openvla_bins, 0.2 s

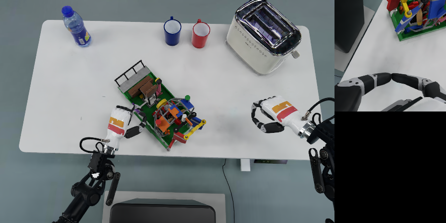R 271 23 828, -55 24 80, -35 -94 5, 0, tips -8 121 200, -8 146 202, -16 119 145, -37 123 145, -55 128 144. L -89 11 937, 80 -29 53, -14 -94 -30, 27, tips -16 120 184, -11 175 185, 1 134 131, 21 141 129, 39 150 128. Camera 1023, 0 -29 -96

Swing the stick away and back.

128 128 128 128 128 128 0 128 128 128 128 128 128 128 128 128 128 128 128 128 128 128 128 128 128 128 128 128 75 128 128 128 128 128 128 128 128 128 128 128 128 128 128 128
